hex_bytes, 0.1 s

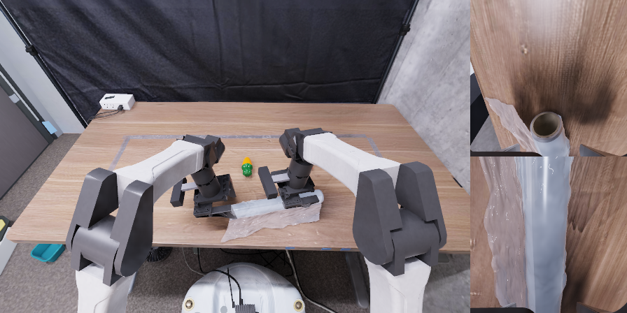R 211 596 394, -1 100 3, -22 -3 98, 74. L -5 589 354, 23 97 -6, -3 7 100, 74. Camera 641, 0 73 69, 100 0 0

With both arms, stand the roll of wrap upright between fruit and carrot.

80080180B8097FB8000008017FF80C7F77FD7FC000
